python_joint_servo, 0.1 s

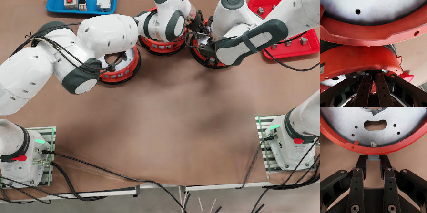R joints 37 1 5 -153 0 154 63, 307 -244 64, 0 0 -100, -35 -94 0, 24. L joints -62 64 8 -62 -41 155 -107, 469 -241 50, 13 -55 -83, 96 -13 24, 0. Camera -249 8 1085, 34 -2 -94, -7 -100 0
right.servo_j([0.644, 0.017, 0.082, -2.671, -0.006, 2.680, 1.102])
right.gripper.move(0.024)
left.servo_j([-1.082, 1.111, 0.134, -1.089, -0.713, 2.712, -1.862])
left.gripper.move(0.000)

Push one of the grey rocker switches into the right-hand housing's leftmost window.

right.servo_j([0.630, 0.021, 0.073, -2.657, -0.006, 2.671, 1.082])
right.gripper.move(0.000)
left.servo_j([-1.082, 1.117, 0.134, -1.119, -0.709, 2.694, -1.857])
